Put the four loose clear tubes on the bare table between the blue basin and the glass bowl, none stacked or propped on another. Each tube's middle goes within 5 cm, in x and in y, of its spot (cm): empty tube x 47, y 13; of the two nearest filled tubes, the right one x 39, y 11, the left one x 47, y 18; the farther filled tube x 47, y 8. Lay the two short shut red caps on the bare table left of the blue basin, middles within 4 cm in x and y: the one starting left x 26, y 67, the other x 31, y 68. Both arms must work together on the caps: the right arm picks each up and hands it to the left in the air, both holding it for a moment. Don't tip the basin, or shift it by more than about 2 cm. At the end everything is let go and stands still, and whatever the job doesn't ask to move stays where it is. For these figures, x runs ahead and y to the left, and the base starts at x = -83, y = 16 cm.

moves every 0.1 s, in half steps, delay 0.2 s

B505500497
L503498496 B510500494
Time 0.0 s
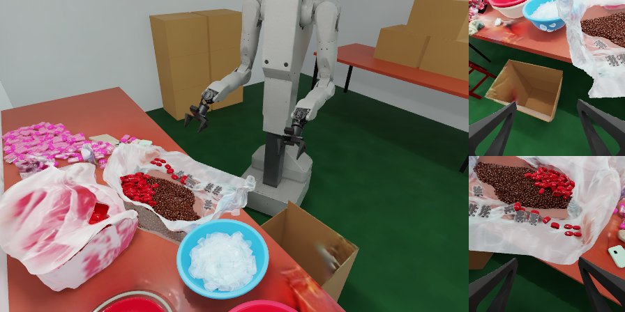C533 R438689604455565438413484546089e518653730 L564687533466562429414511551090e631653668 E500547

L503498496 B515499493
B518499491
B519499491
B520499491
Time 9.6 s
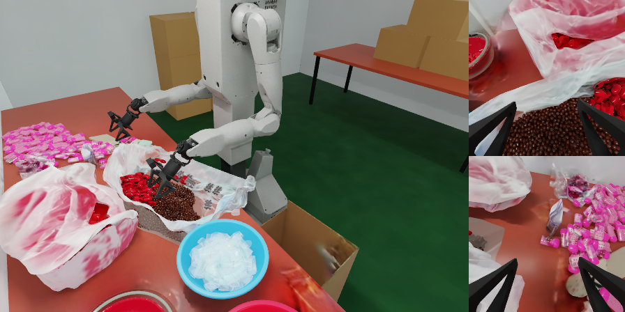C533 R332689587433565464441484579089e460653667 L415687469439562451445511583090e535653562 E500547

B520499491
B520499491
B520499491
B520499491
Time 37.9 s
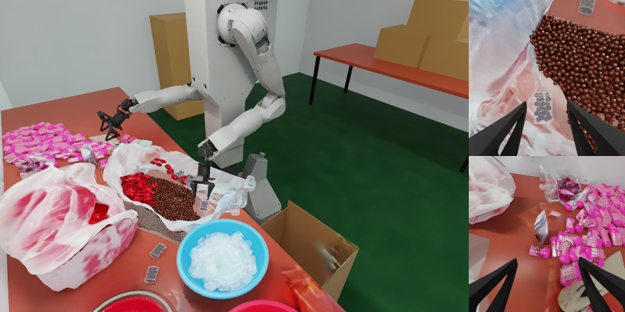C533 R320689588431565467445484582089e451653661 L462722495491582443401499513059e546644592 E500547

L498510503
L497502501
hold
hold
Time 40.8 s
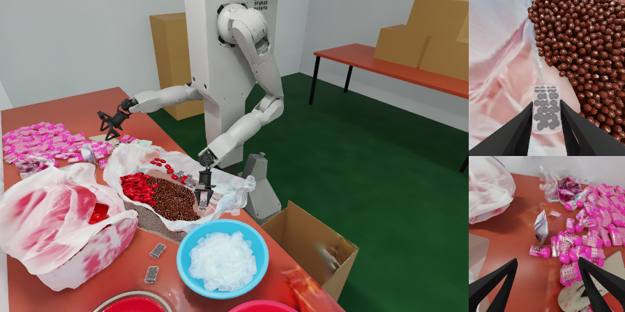C533 R320689588431565467445484582089e451653661 L462731496493582443401499511037e544645591 E500547

L481410478500506500490
L464402460500510500490
L443410427499514502490
L422418401496518502490e440534434
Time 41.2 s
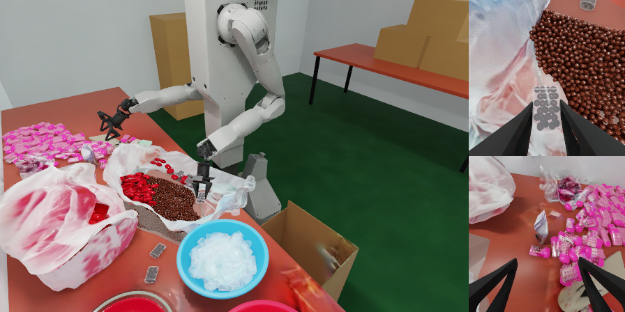C533 R320689588431565467445484582089e451653661 L460716495491584446401500516037e544645590 E500547

L408436385496520502490e423538416
L403452386496518502490
L400466389497518501490
L403466381497518501490
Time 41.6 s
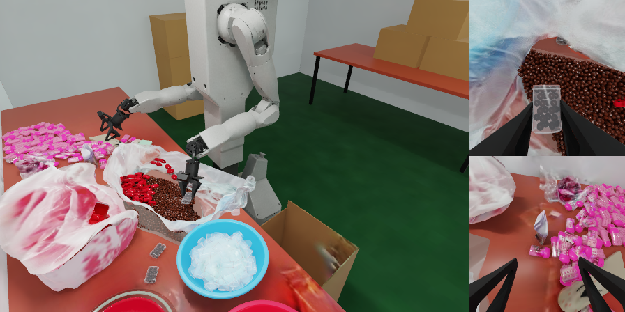C533 R320689588431565467445484582089e451653661 L444704476484583447404499528037e534650577 E500547

L401464378497520501490
L399462374497520501490e429502365
L399466369496520499490e430492356
L396472370497522501490e432480348
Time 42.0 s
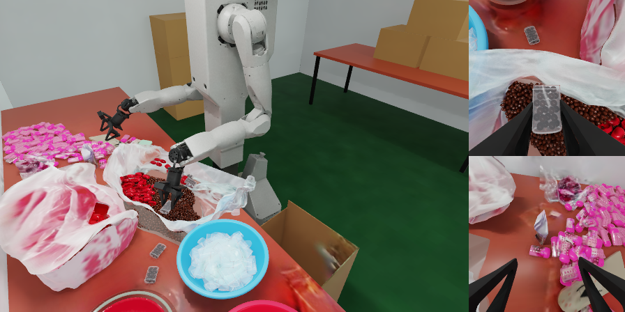C533 R320689588431565467445484582089e451653661 L425699454476583449409499541037e520653552 E500547

L400504375497522501490e441470346
L410532374497520501490e442460347
L437568399497512498490e447462379
L461590422497506498490e448466416
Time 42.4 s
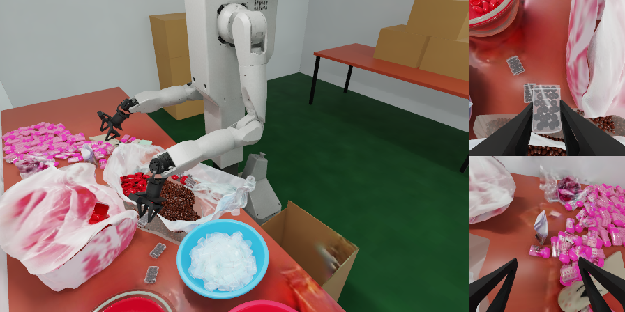C533 R320689588431565467445484582089e451653661 L409701438469582453415497552037e511650533 E500547

L485594454
L499590483
L501580498
L497568501
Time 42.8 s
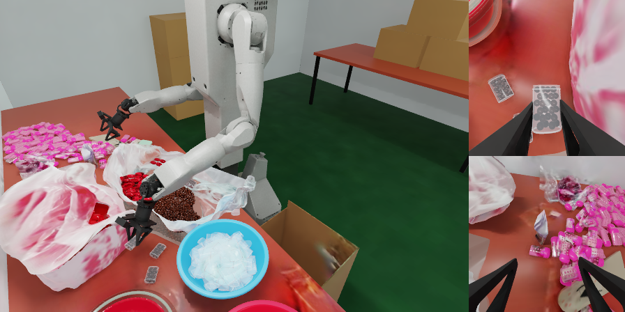C533 R320689588431565467445484582089e451653661 L404719428468582452416498554037e503645520 E500547

L494548498
L492538497
L491526499
L493516500
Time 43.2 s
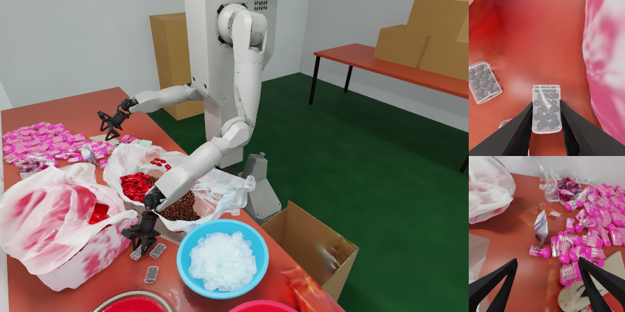C533 R320689588431565467445484582089e451653661 L405732428469582453416499554037e499644519 E500547

L496508502500500500514
L496502502500500500511
L496500499498500499508
L496498499
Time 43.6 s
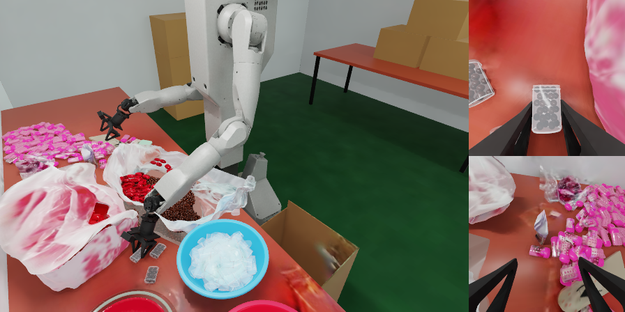C533 R320689588431565467445484582089e451653661 L405733428469582453416499554047e497644519 E500547

L496498502
hold
hold
hold
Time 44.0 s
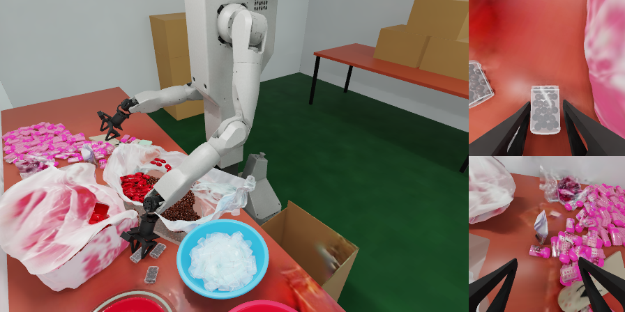C533 R320689588431565467445484582089e451653662 L404734428469582452416499554047e497644519 E500547

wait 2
R509502497501496498500 L500484500
R520504494501492498500 L500468500
R534506491504486498500 L497440498
R544508491505482496500 L505426496
R557514490506478494490 L511400498
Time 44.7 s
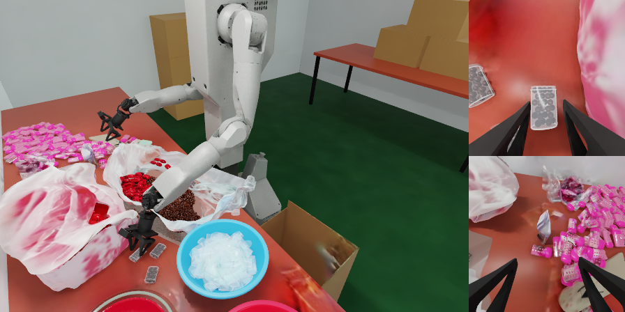C533 R324690586434566463440484578089e451653665 L403726429469582452416500554047e500645520 E500547

R564514490508476496490 L516384501
R576516486509470494487 L545386520501494503500
R589520482510466492494 L569396538502486501500
R590520483512464493489 L599438565500482500506
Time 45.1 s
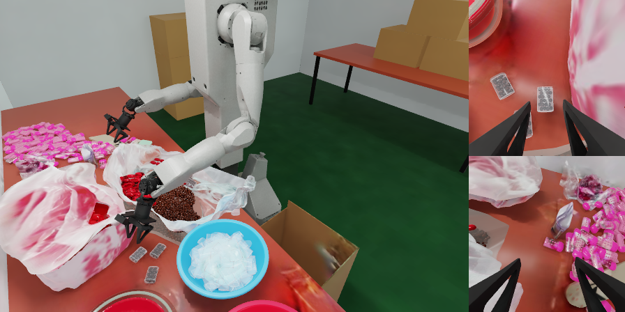C533 R336692582444569455427484567076e451651673 L405706430469582451415499553047e507647524 E500547

R593518482510462495492 L606478591503482502506e591526595
R596518481509462494489 L618514604504482501508e598520605
R595518483510462492494 L637522597504478498505e599514615
R594518480510460492500 L647520589501474498506e595506625
